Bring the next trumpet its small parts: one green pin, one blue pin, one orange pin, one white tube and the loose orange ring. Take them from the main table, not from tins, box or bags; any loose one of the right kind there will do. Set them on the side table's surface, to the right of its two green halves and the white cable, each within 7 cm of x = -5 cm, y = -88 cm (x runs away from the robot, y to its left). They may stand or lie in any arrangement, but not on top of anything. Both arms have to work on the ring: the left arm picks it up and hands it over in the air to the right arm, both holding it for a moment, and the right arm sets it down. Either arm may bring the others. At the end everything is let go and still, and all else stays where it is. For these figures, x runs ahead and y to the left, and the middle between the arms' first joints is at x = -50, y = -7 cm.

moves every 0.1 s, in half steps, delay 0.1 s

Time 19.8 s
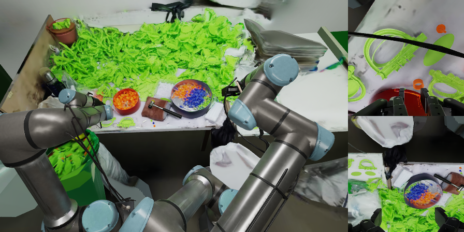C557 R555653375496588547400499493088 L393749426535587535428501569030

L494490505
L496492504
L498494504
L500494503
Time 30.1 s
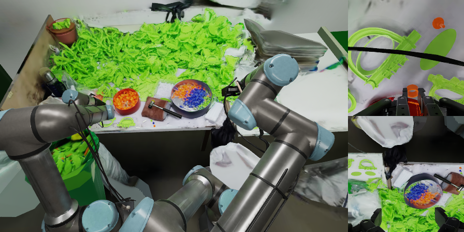C557 R555653375496588547400499493088 L394755429537587533433500574020

L503418500474490488490
L506412495461484483490
L509410492453480480490
L513408488449478478490
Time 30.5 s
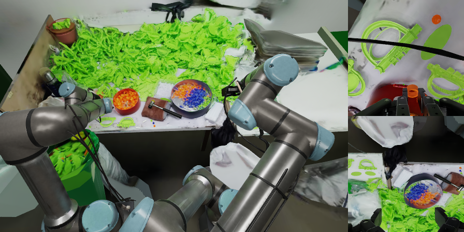C557 R555653375496588547400499493088 L394747429540588526431510572020

L516408485448476477490
L521410481448476477490
L525412477448476477490
L531414475446476475490
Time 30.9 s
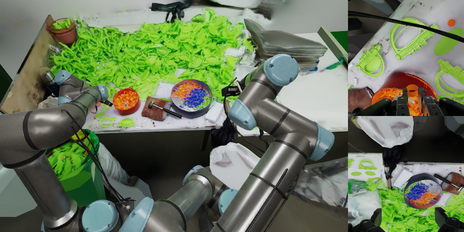C557 R555653375496588547400499493088 L396738427546588511427531560020

L534416472446476475490
L539420471445476477490
L542424469445476477490
L545428466445476477490
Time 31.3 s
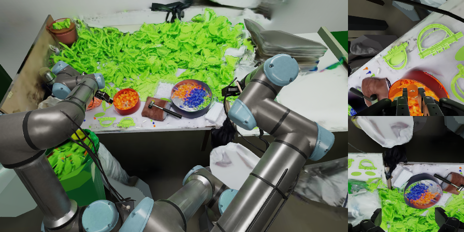C557 R555653375496588547400499493088 L401728424554584496426550544020

L546430465445476477490
L549432465445478477490
L550432463445478477490
L553434464445478477490
